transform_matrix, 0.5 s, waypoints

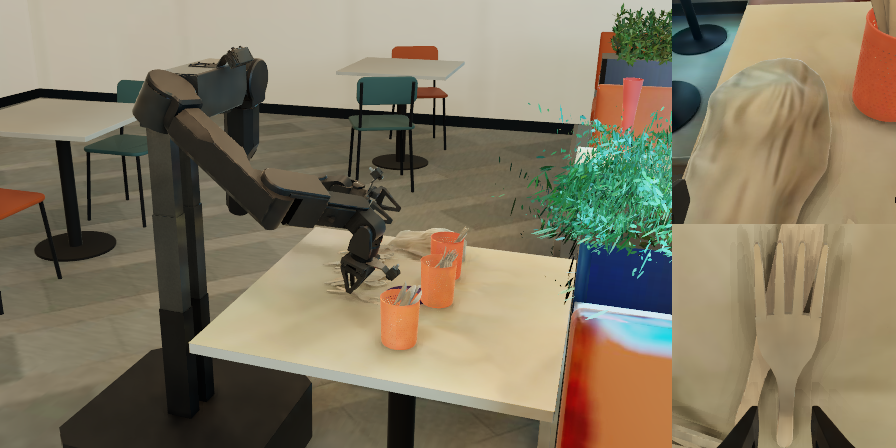R 432 -77 28, -28 3 -96, -12 -99 1, 25. L 440 251 117, 92 5 -38, 4 -100 -2, 99. Camera 1003 -1722 833, -33 88 -34, 94 35 0
right matrix: 0.953 -0.124 -0.277 0.432 -0.121 -0.992 0.029 -0.077 -0.279 0.006 -0.960 0.028; gripper: 0.025
left matrix: 0.380 0.044 0.924 0.440 -0.006 -0.999 0.050 0.251 0.925 -0.025 -0.380 0.117; gripper: 0.099

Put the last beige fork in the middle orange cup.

right matrix: 0.954 -0.133 -0.269 0.437 -0.129 -0.991 0.032 -0.079 -0.270 0.004 -0.963 0.019; gripper: 0.024
